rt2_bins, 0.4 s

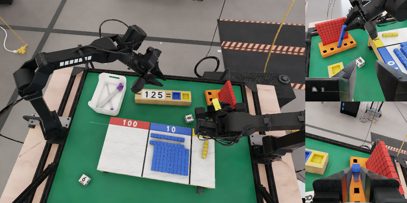R 164 -226 153, 88 -3 -47, 10 -96 25, 14. L 181 11 247, -26 -83 -49, -95 30 0, 25. Camera -198 21 824, 45 3 -89, 9 -100 2

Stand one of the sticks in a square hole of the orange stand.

0 137 120 129 140 144 128 255 128 128 128 128 128 128 171
